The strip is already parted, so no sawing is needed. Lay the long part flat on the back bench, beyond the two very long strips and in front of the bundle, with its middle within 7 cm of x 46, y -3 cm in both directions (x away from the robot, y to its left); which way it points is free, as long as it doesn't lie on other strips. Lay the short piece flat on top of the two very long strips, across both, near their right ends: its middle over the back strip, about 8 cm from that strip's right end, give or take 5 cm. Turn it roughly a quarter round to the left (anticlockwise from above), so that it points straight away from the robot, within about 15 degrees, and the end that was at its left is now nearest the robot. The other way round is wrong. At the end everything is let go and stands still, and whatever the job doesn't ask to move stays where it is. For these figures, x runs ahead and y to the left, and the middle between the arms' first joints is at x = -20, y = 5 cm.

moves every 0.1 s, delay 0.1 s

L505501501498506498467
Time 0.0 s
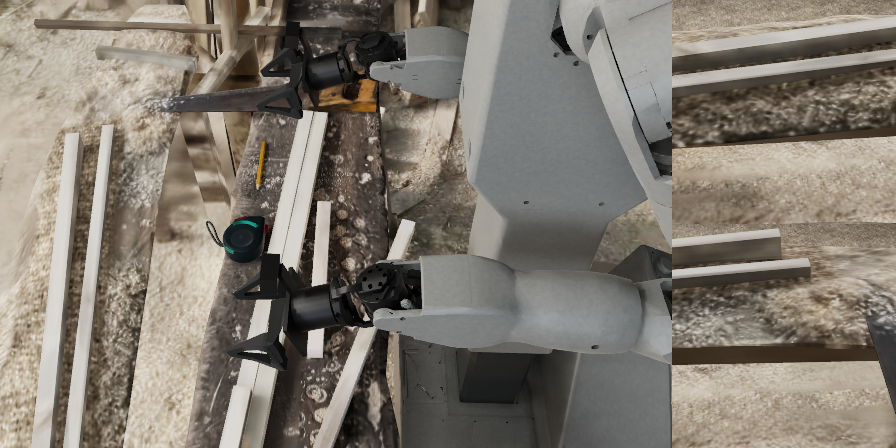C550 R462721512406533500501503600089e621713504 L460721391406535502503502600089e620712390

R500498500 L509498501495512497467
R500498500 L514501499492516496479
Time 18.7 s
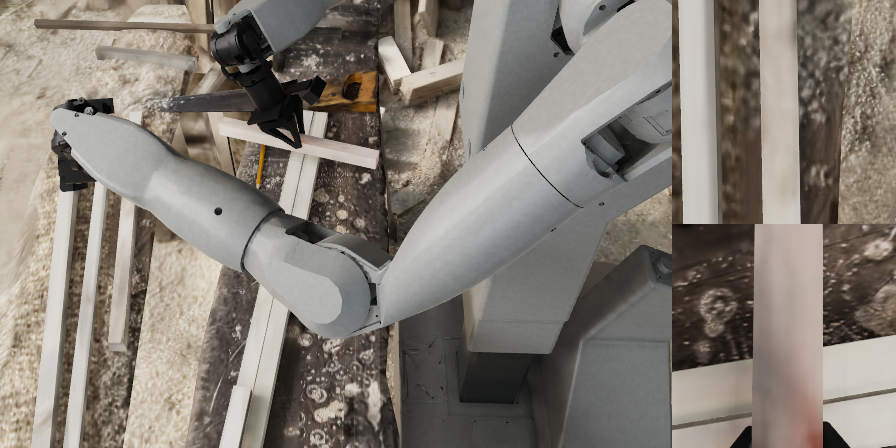C550 R480742500548587486472500404023e534676579 L405729464495591542599500512089e500691387

R497500522501490500490
R490494521500493502490
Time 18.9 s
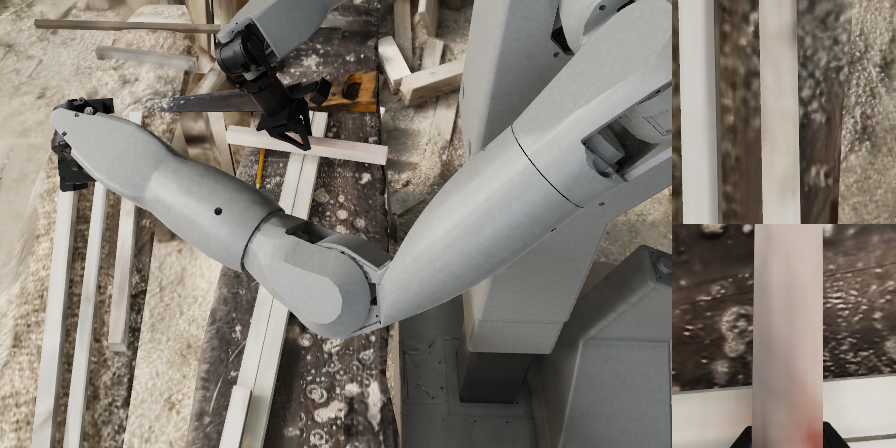C550 R483744502551586490480500402023e532674580 L405729464495591542599500512089e500691387

R492496518500495502490e492480509
R499501513500496500490e491479509
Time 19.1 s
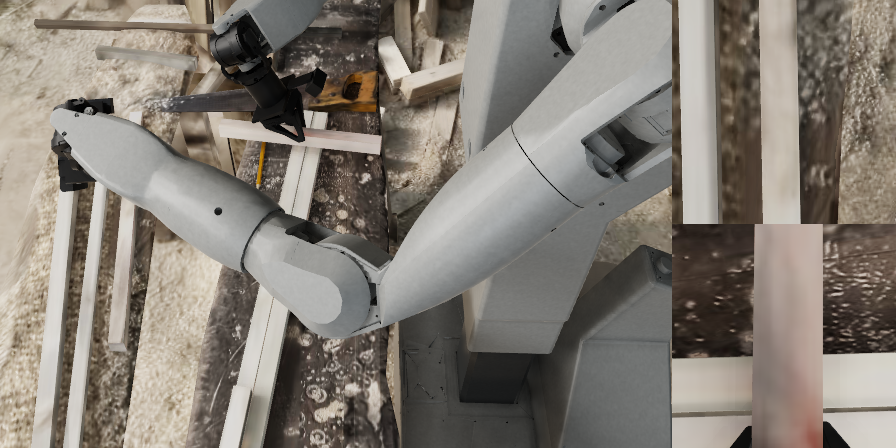C550 R480743506549587492485499401023e531671581 L405729464495591542599500512089e500691387

R499500512501496500490
R493496513501497501490
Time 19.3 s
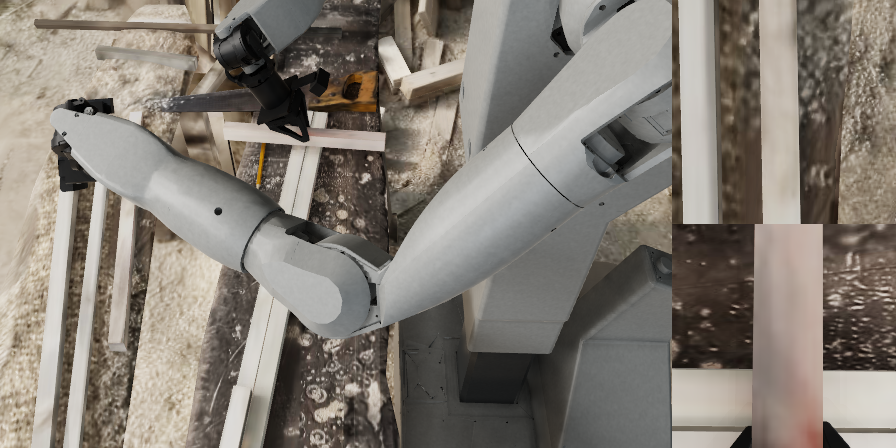C550 R482744507551586494489500401023e530668583 L405729464495591542599500512089e500691387

R493496511500497501490e492483506
R499500511501497500490e491480506
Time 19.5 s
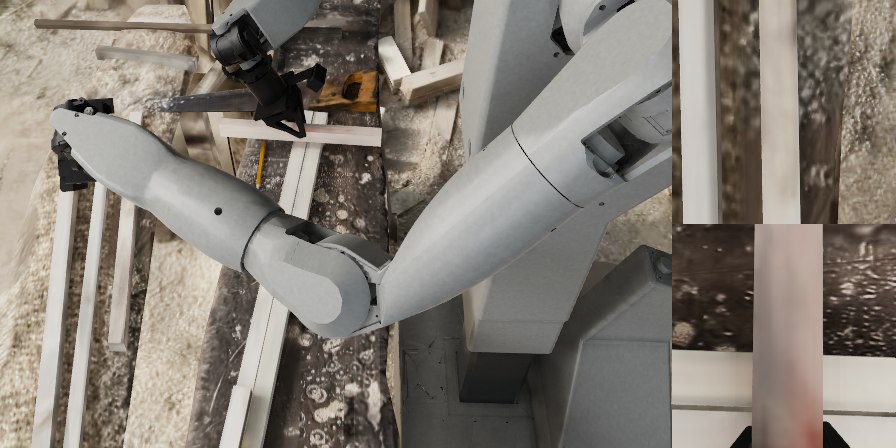C550 R480743509550586495491500400023e528666583 L405729464495591542599500512089e500691387

R497498510
R493495506
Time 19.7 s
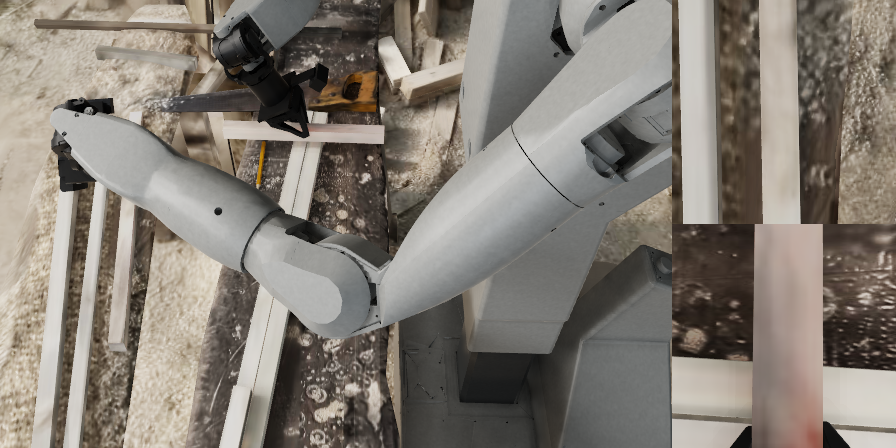C550 R482744511551586497494501400023e527663584 L405729464495591542599500512089e500691387

R494496503
R500500502
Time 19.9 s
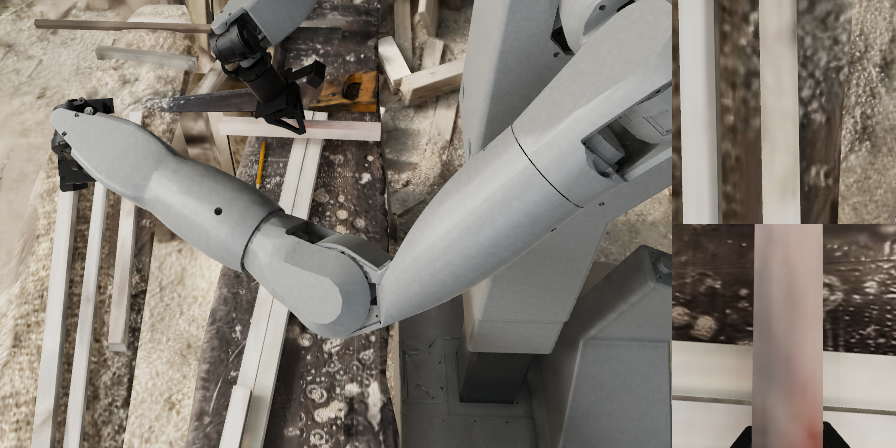C550 R480743511550587498494501400023e526662584 L405729464495591542599500512089e500691387

R501500502
R501501502
